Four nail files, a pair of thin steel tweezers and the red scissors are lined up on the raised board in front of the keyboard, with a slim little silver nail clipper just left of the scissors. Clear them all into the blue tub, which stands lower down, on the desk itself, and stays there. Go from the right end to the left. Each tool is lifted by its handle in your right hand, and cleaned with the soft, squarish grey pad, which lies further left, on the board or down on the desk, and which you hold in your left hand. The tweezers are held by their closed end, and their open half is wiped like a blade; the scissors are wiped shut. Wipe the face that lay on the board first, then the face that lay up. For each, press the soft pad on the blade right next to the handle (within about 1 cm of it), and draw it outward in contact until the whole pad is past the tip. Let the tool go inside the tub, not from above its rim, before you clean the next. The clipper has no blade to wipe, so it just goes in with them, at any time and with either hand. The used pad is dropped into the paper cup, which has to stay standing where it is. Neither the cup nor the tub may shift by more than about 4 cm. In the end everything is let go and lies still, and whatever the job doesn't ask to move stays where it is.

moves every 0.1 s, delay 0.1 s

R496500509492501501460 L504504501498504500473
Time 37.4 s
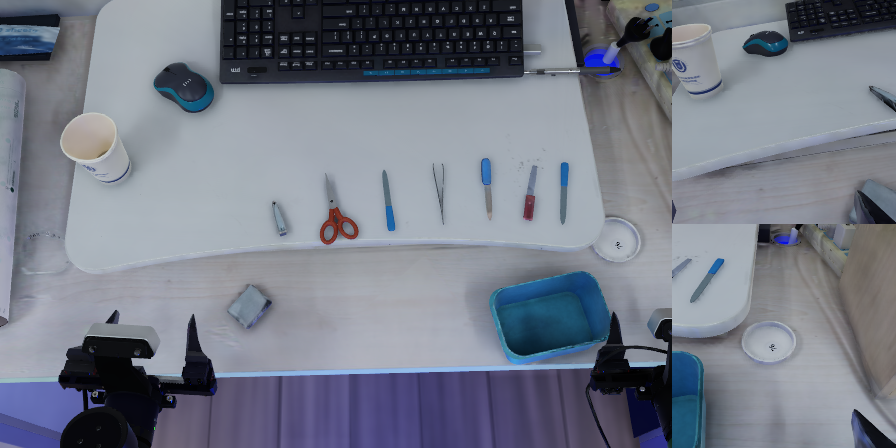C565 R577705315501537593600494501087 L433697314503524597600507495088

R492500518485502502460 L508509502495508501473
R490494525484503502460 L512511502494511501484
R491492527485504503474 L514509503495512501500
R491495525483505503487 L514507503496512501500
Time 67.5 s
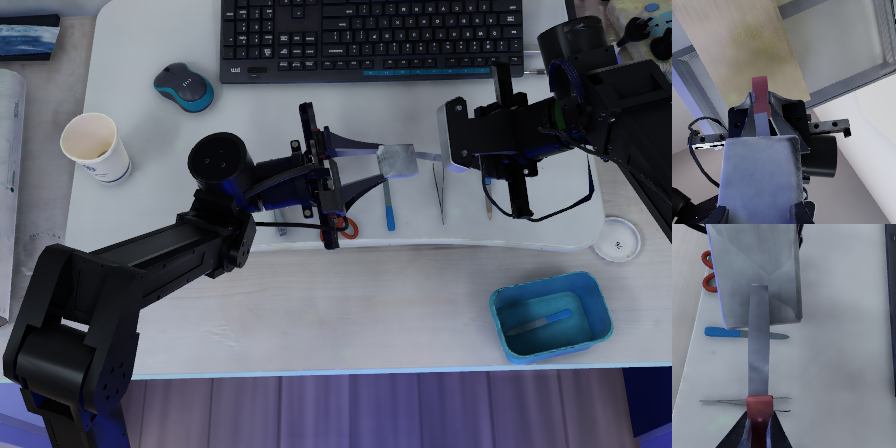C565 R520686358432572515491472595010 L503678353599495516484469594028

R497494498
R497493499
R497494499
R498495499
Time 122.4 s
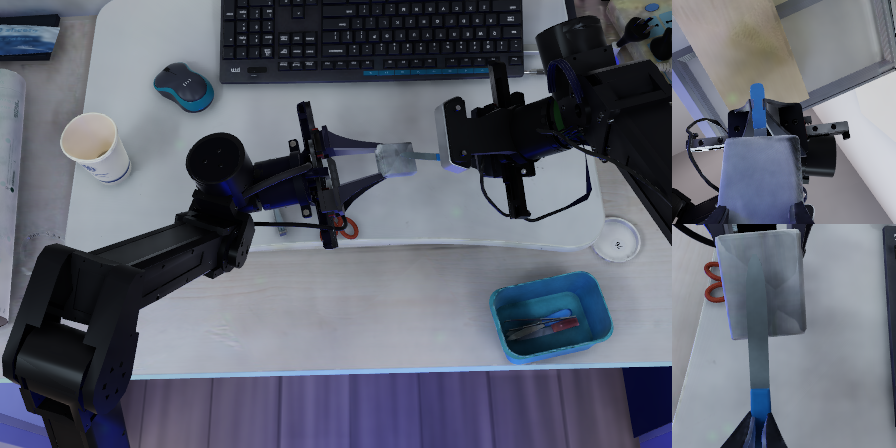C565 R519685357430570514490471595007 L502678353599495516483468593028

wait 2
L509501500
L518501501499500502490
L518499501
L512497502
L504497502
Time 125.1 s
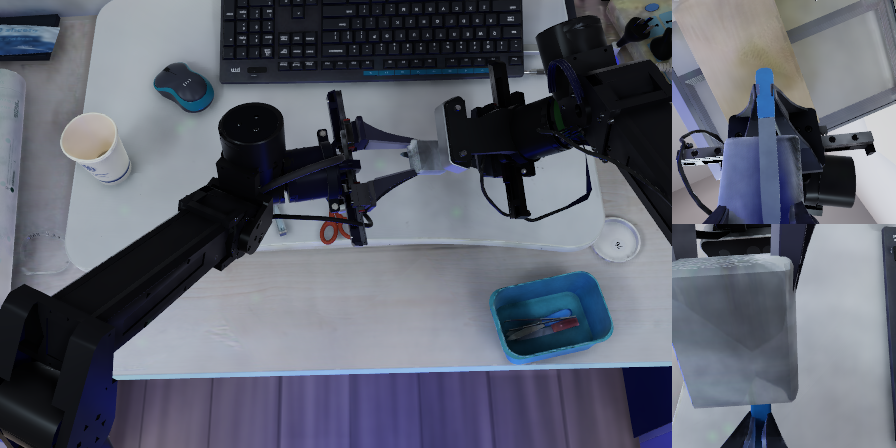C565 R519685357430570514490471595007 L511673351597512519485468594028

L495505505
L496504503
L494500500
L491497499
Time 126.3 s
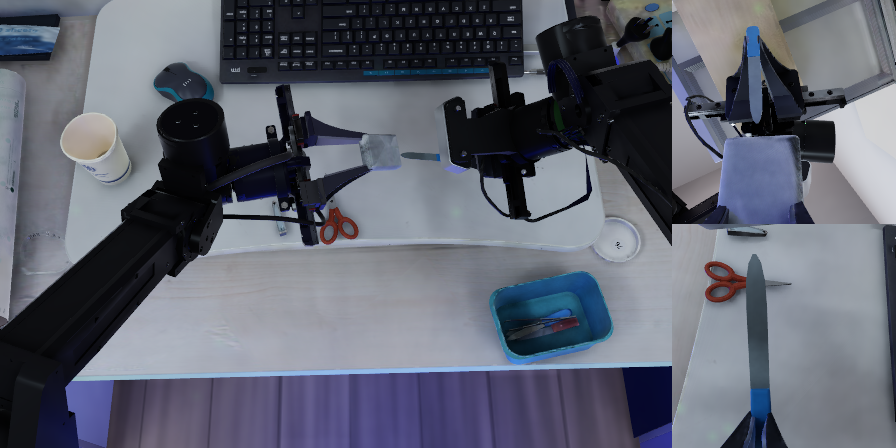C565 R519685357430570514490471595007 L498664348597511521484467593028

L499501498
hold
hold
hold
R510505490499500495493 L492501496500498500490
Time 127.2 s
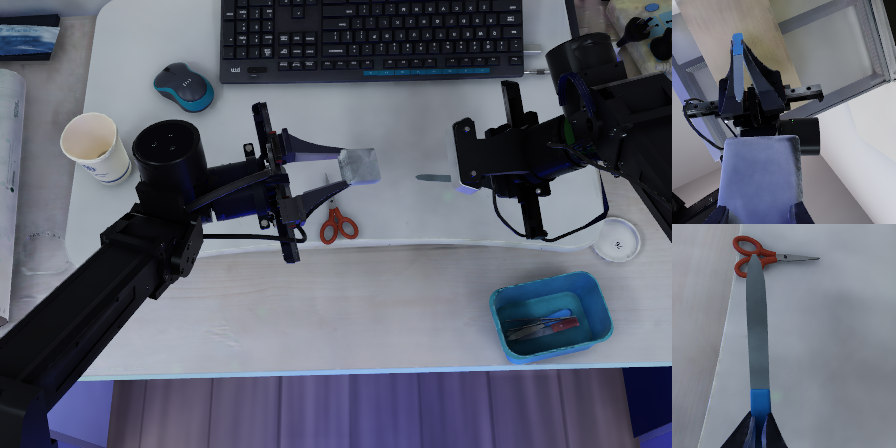C565 R525688350437577512489476596007 L492666344596510525479467592028

R529515473496502486493 L481501496502492497490
R529514473496502486493 L480502496501492497490
R529514473496502485493 L480501496501492497490
R529514473496501485493 L480500495502492498490
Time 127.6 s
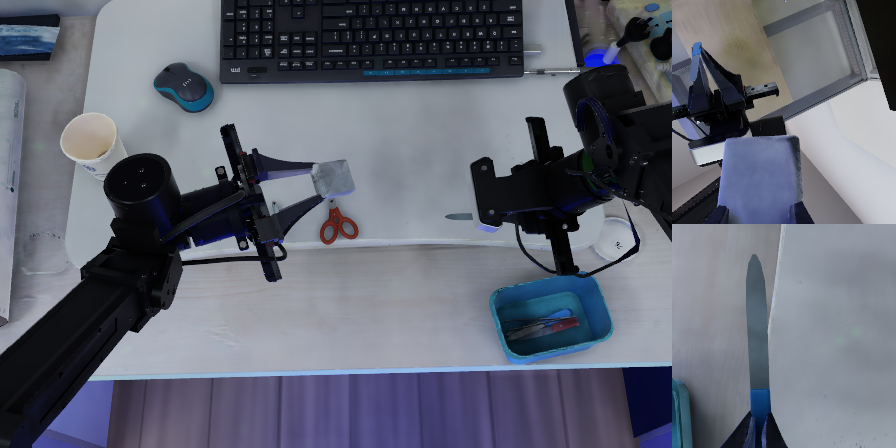C565 R535693340451586509488483598007 L485667341594507534471467590028

R529514472496501486493 L481501495502493498490
R529514472496502486493 L481501495502492498490
R529514472495502486493 L481502495501492497490
R528517474495502485493 L480502495501492497490
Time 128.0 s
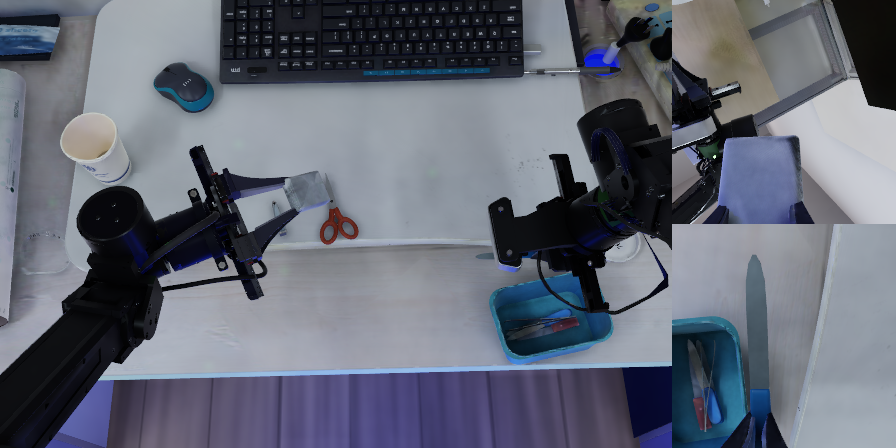C565 R544697330465594506488489599007 L477668338591505541462466586028

R528520474495502485493 L480502496501492498490
R524526478496501485493 L480501496502492498490
R520530482496501486493 L480501495502492498490
R514534489496502487493 L480502495501492497490
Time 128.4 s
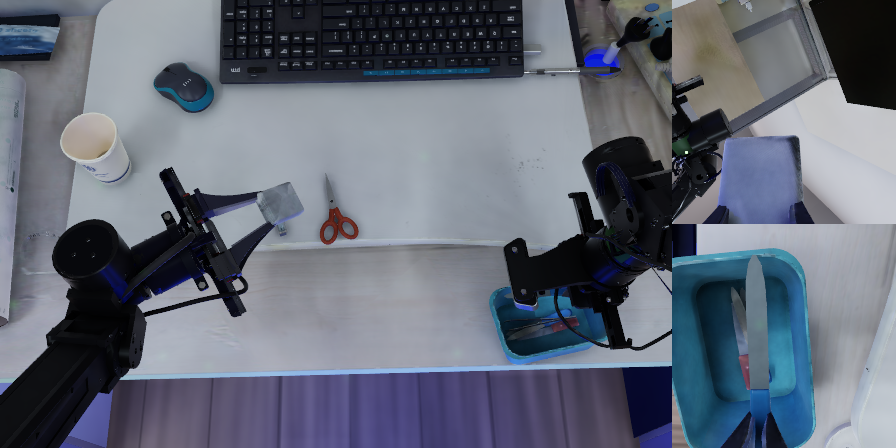C565 R554705321482598501489497599007 L470670335587502549454466582028

R509536494497502488493 L480502495501493497490
R506536498498501492493 L481502495501493497490
R505531500500501496493 L484501496501494498490
R503524501 L487500497501495498490
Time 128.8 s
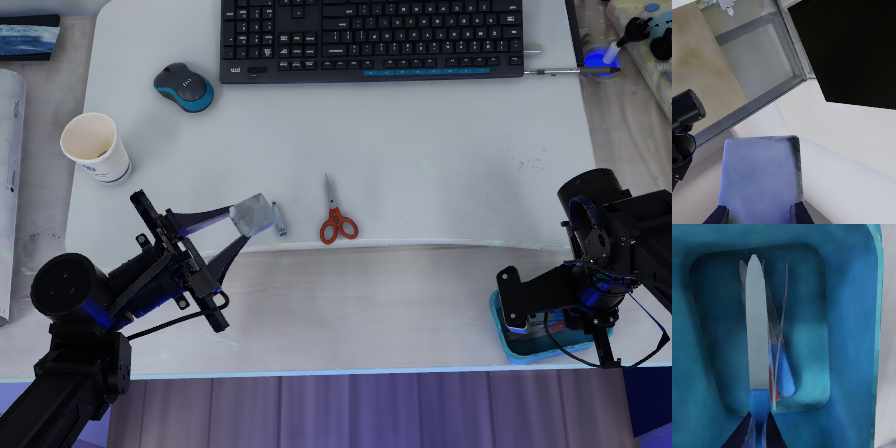C565 R556718318492600498490502600007 L463671333583499556447467578028

R503515500 L487501496501495498490
R503507500 L487501495501495498490
R503504499 L488501496501496499490
R503503498 L492500499
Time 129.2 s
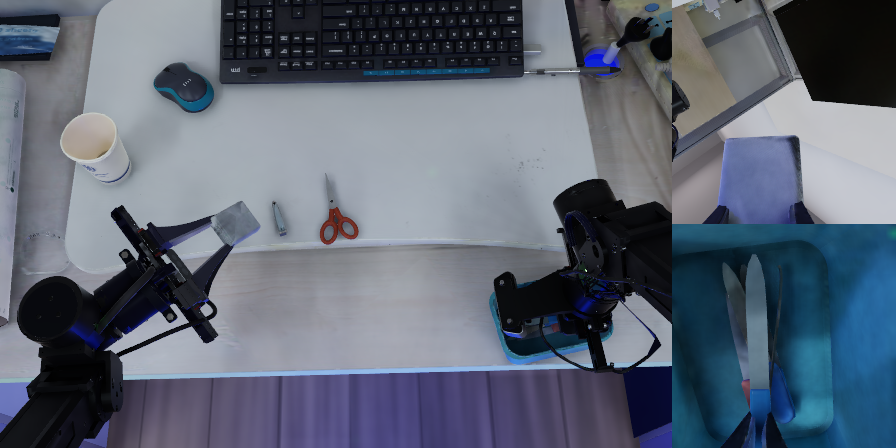C565 R556723319492600499491500600007 L458672331579497561442467574028

R504503497499500497514 L494500499500498499490
R504503497499500497510 L493500498500497499490
R504503498499500498507 L492501498500497499490
R503502498 L492501498501497498490
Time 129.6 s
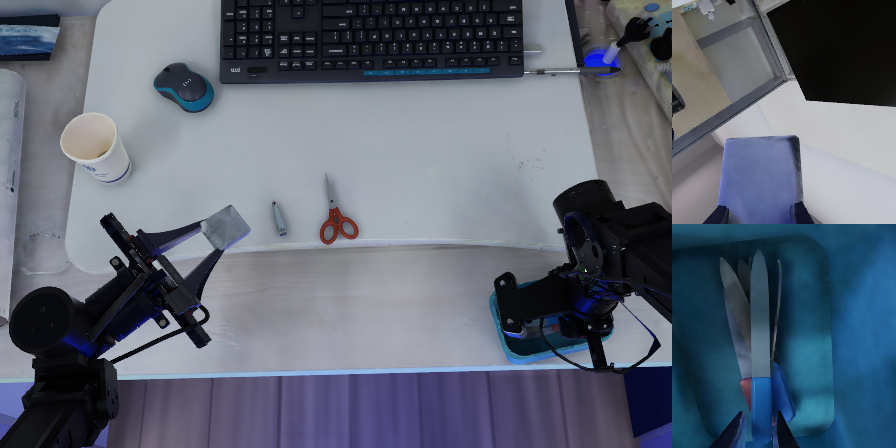C565 R556723319493600499491500600016 L456672330577497563439467572028

R501501498 L492501498501497498490
L494500499
L497500500
L498499501
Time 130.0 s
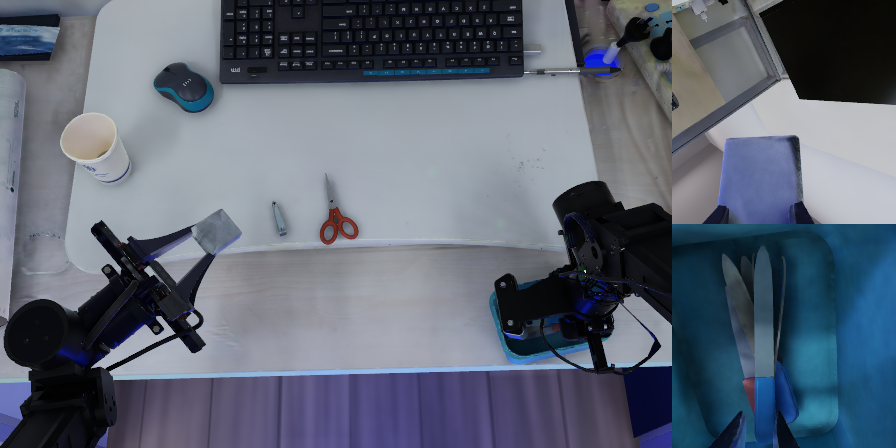C565 R557724319494600499491501600016 L454673329576495565437467570028

hold
hold
hold
hold
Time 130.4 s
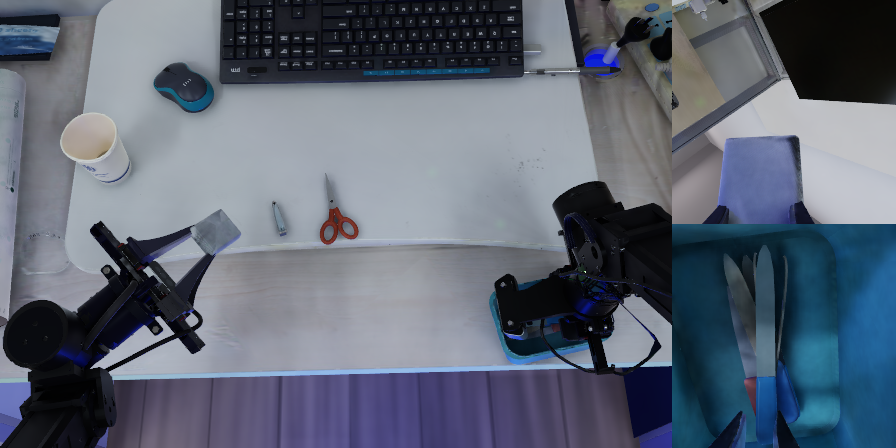C565 R557724318494600498491501600016 L454672329576495565437467571028

R500478500500502500500
R500455501500505500500
R496447503501512501540
R492454501500518501540
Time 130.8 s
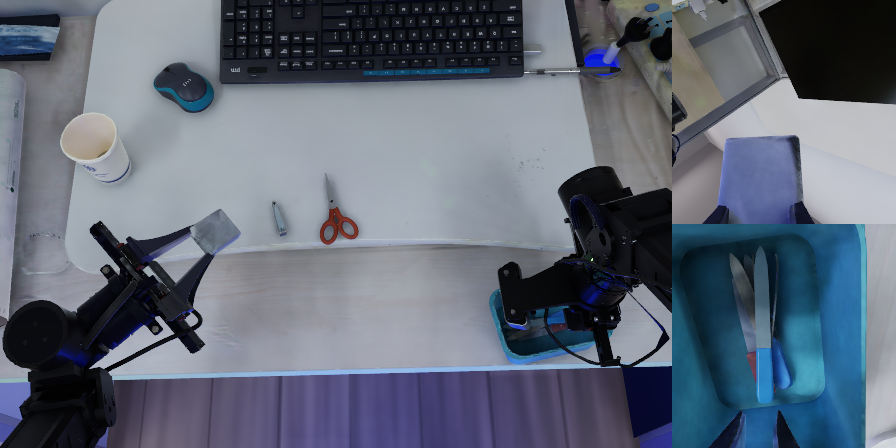C565 R556713319493600500495500600022 L453672329576495565437467570028

R482468503499521501540
R474475507500521501521
R470488510500521501509
R469495512500521501500
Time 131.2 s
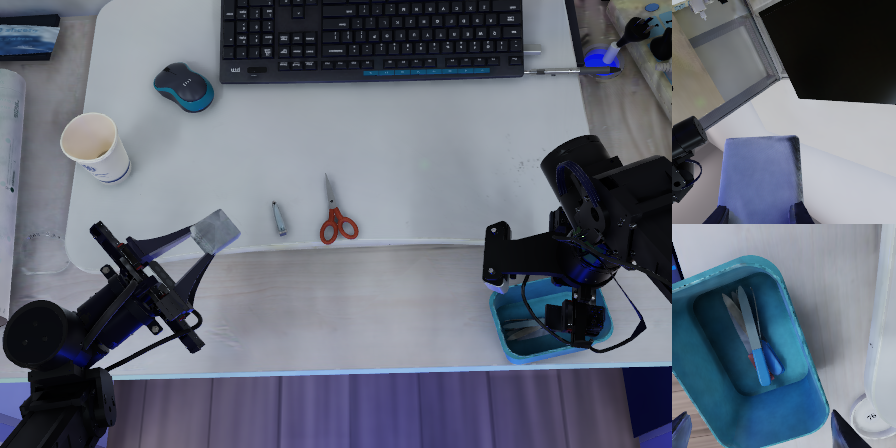C565 R549702322493600502517499598068 L453672329576495565437467570028

R468501513501521501500
R467502515502521502500
R466502516502520502500
R466502517502520502500
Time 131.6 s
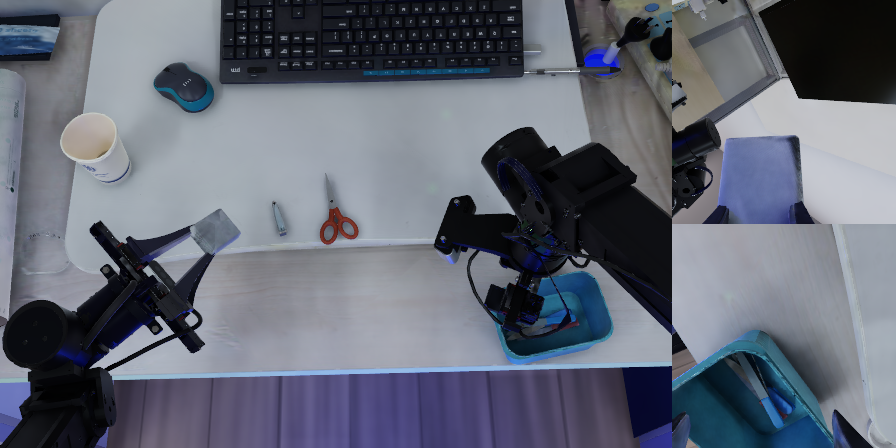C565 R537702326493600504540499592068 L453672329576495565437467570028

R466503516502520502500
R466503516502521502500
R466502516502520502500
R466502516503520502500
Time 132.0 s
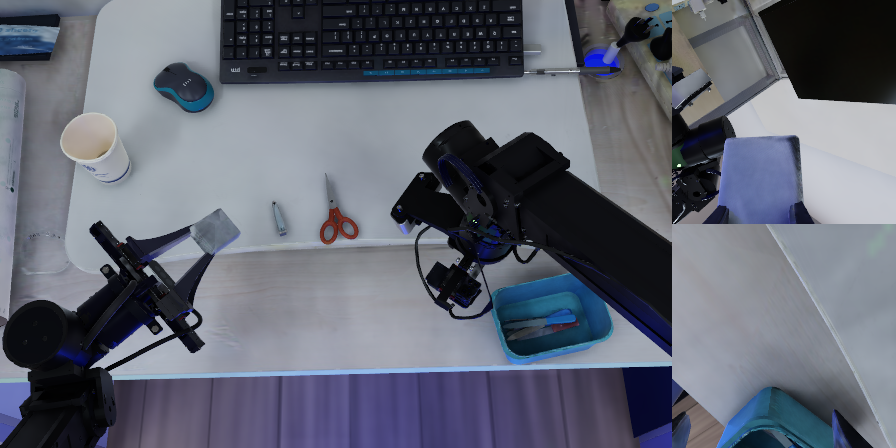C565 R525704331493600507560499580068 L453672329576495565437467570028

R467502515503520502500
R466502515502520502500
R466502515502520502500
R467503514502520501500
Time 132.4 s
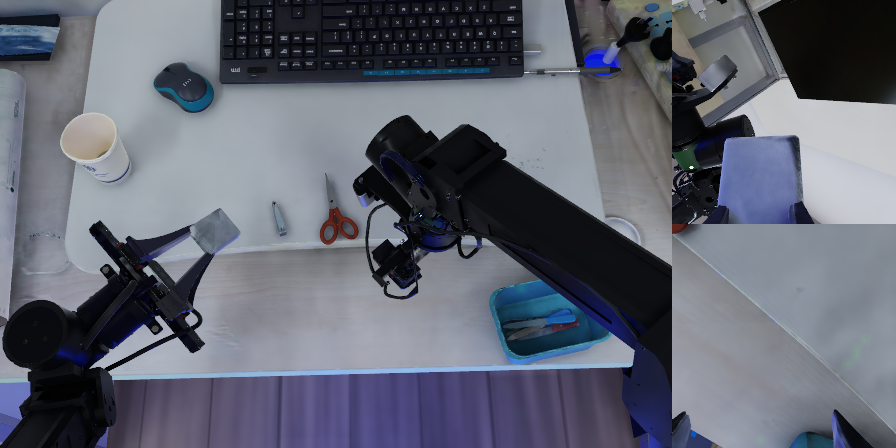C565 R512705336494599510577498564068 L453672329576495565437467570028

R468503514502520501500
R468503514502520502500
R471502513501519502500
R475501511501516501500
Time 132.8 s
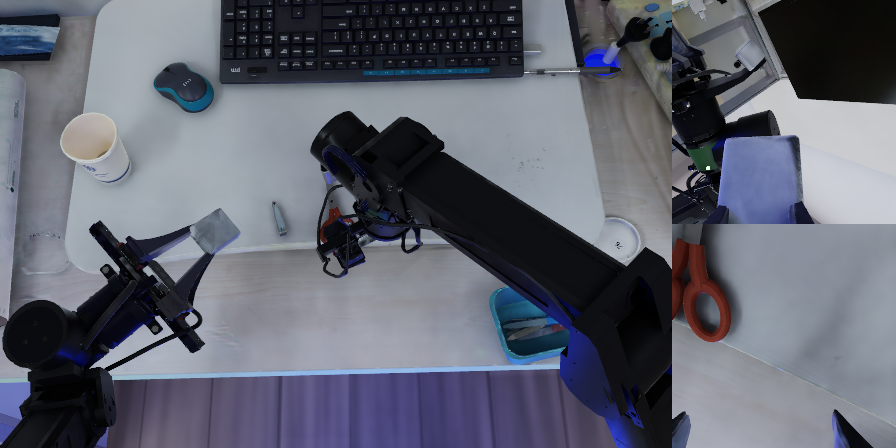C565 R499707341495599513590499544068 L453672329576495565437467570028

R481501509501514500500
R489500505501509500500
R491500504501507500500
R490498506502506501500
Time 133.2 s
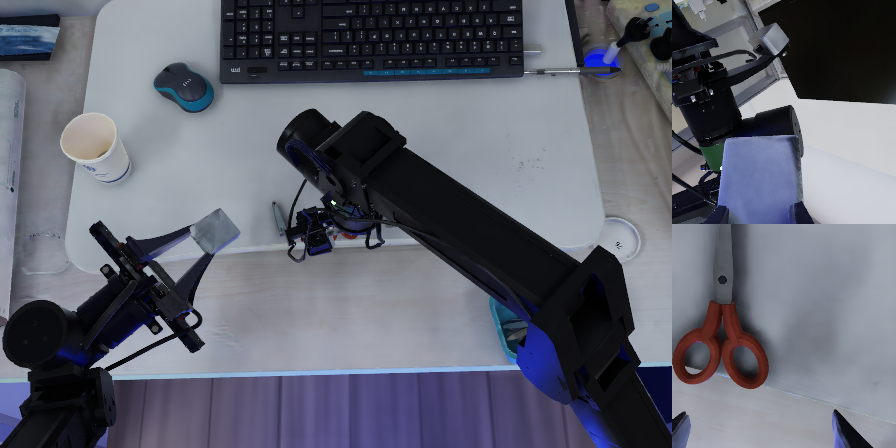C565 R492709343497599514595499531068 L453672329576495565437467570028

R490499505502506501500
R491499504501505500500
R492499505501505500500
R493500504501505500500
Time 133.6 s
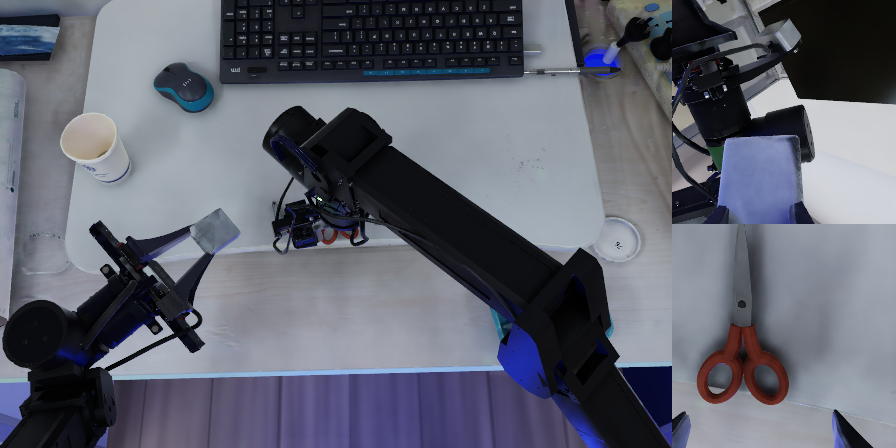C565 R489709345497599515597499525068 L453672329576495565437467570028

R493500504501505500500
R494499504501504500500
R497499502
R499498501
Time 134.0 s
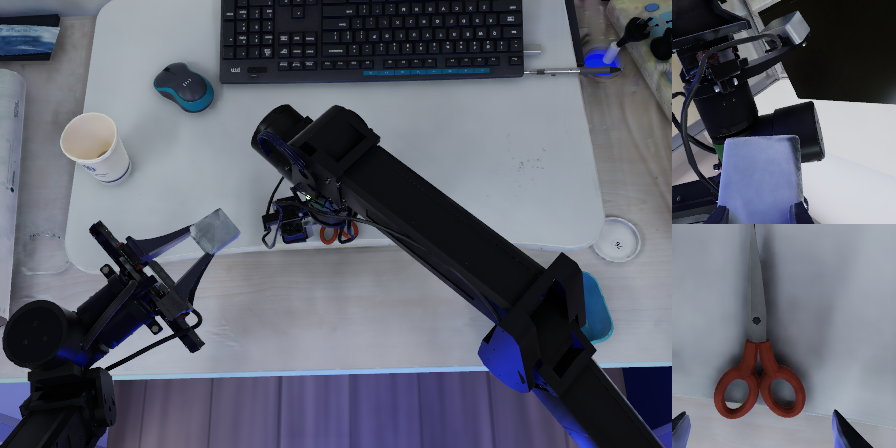C565 R486709346498599515598499521068 L453672329576495565437467570028

R499498502
R499498502
R499498502
R499498502
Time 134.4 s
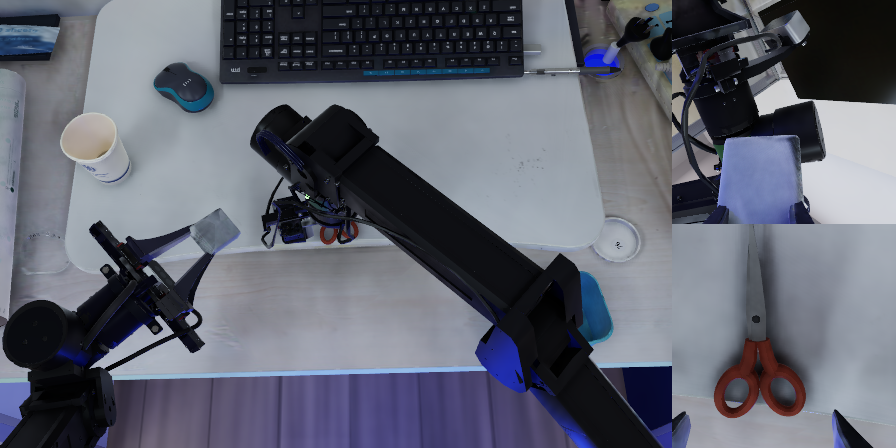C565 R486709346498599515598499520068 L453672329576495565437467570028

R499499501
R500499501
hold
R500498501
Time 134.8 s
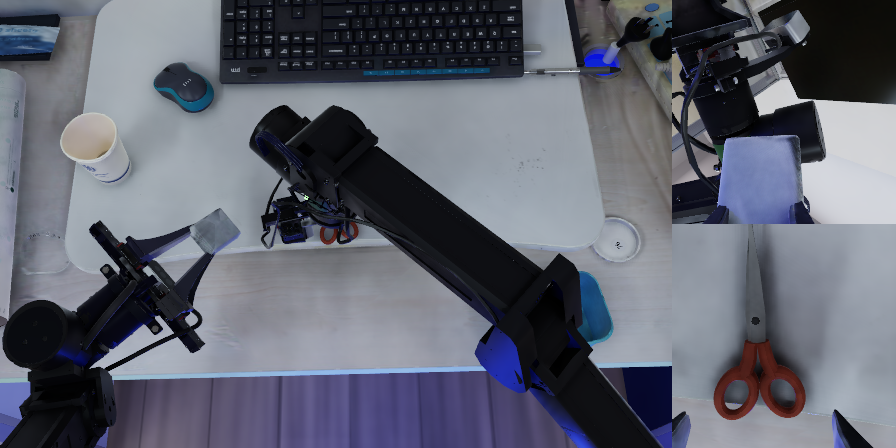C565 R486709346499599515598498520068 L453672329576495565437467570028

R500498501
hold
R500498500
hold
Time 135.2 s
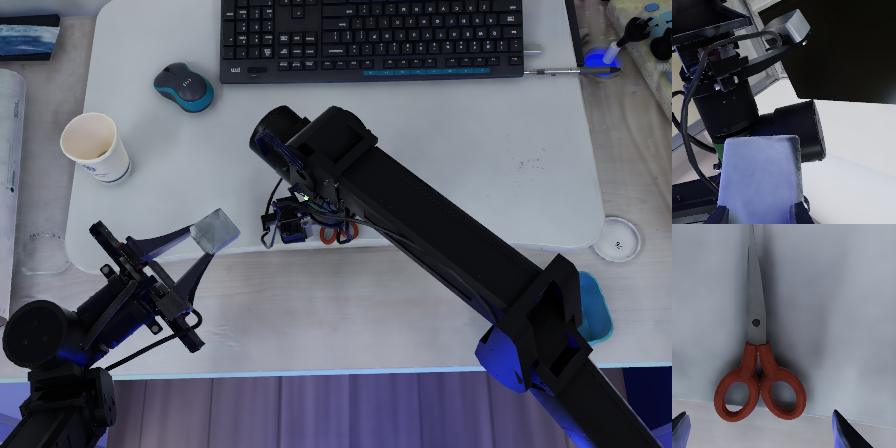C565 R486710346499599515598498520068 L453672329576495565437467570028

hold
hold
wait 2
R499507500
R498514499
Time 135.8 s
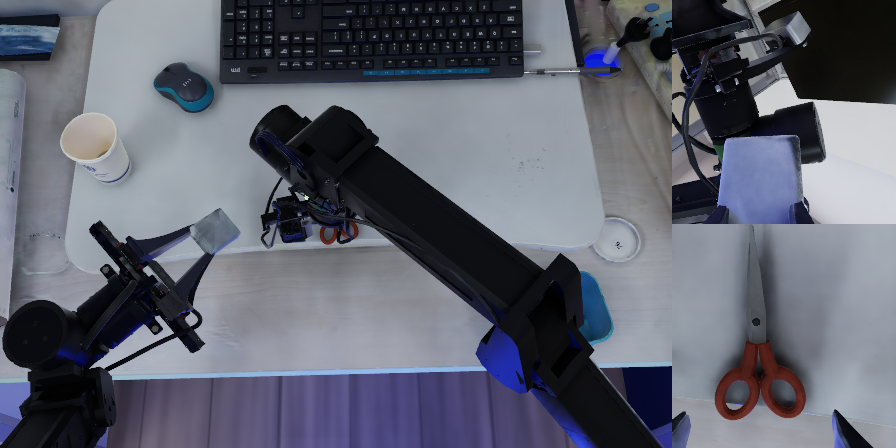C565 R486710346498599515598498520068 L453672329576495565437467570028

R498515500
R498512500
R498507501
R498504501
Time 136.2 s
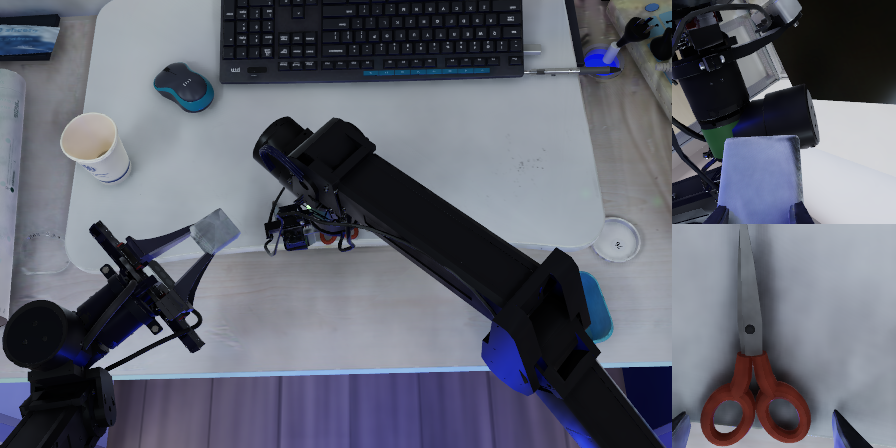C565 R486714346499599515598498520068 L453672329576495565437467570028

R499504500501499500460
R499504499500499500460
R501504499500499499460
R501504499499500499460
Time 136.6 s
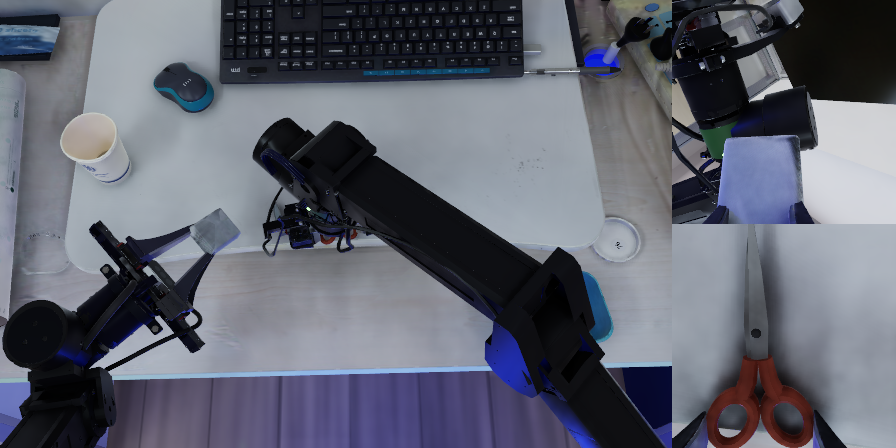C565 R485715346497599517598499520049 L453672329576495565437467570028

R501504499499500499460
R501504499499499499460
R501490500502494501490
R500475500505488502490
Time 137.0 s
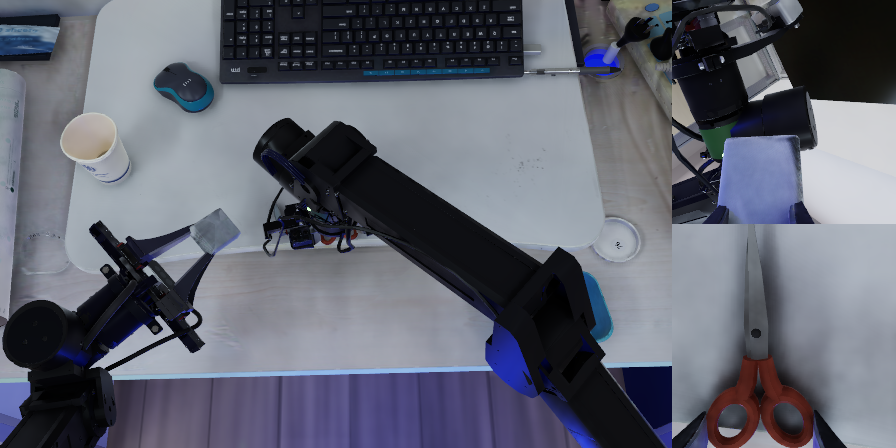C565 R486715346497599517598499521049 L453672329576495565437467570028

R501469501508483504490
R500468504510481507490
R503473506511480507490
R505477506510479507490
